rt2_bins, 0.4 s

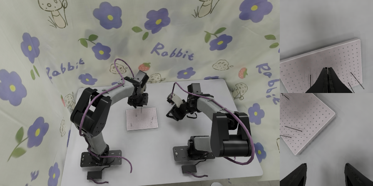R 211 -143 73, 18 56 -81, 71 -64 -29, 46. L 269 16 81, 9 -22 -97, -21 -96 20, 0. Camera -149 37 898, 52 -2 -86, -6 -100 -1

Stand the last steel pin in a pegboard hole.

0 128 128 128 128 128 128 123 117 118 146 117 78 101 255
